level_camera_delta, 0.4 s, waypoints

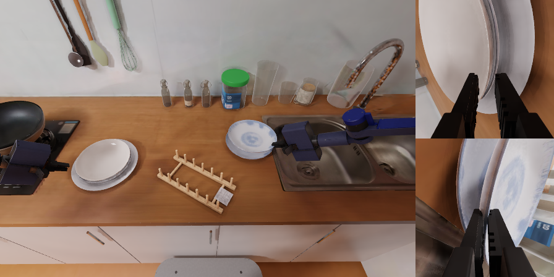R 271 605 523, -65 63 43, -52 -78 35, 3. L -522 592 409, 59 72 37, -59 70 -41, 12. Base. Head 0 47. Camera 672, 0 73 68, 100 0 0

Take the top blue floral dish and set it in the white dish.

R499494499500499500497 L501496500500501500509 B500500500 E500500
